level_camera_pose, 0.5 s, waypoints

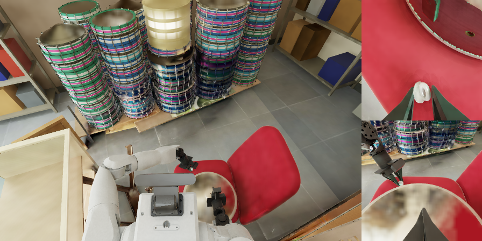R 158 1108 404, -7 37 93, 100 -1 8, 0. L 37 1288 621, 43 89 -17, -53 10 -84, 23. Camera 1763, -2 76 65, 100 3 0
R540777351493537593600499508000 L509822405543589483447510416023

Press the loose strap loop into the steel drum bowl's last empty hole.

L512821407540587472422517440013
